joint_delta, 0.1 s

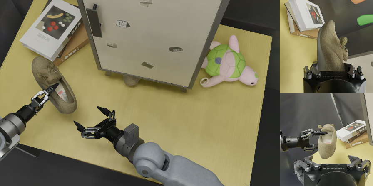R joints -31 64 -43 120 72 -22 26, 356 221 254, 39 86 -32, 78 -50 -38, 101. L joints 140 -35 -75 -124 -131 9 -1, 421 366 238, 88 -28 -38, 24 -43 87, 71. Camera 102 -41 1283, 34 9 -94, 25 -97 0

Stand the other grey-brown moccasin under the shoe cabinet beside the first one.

R500505499501499500502501 L488490514490505492512459
